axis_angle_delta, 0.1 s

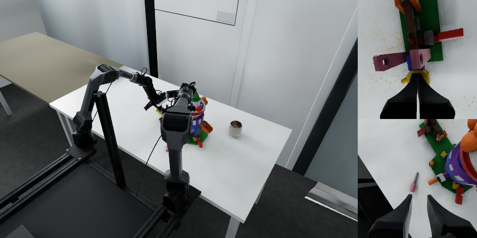R 268 -90 209, 12 35 -93, 80 -59 -12, 22. L 439 157 45, 24 -25 -94, -93 22 -29, 0. Camera -458 -636 948, 63 45 -63, 59 -81 1

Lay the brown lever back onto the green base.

right position: 0.0 0.0 0.0; rotation: 0.93 0.13 -0.35 0.1
left position: -0.2 0.2 -0.5; rotation: 0.33 0.73 0.60 0.5
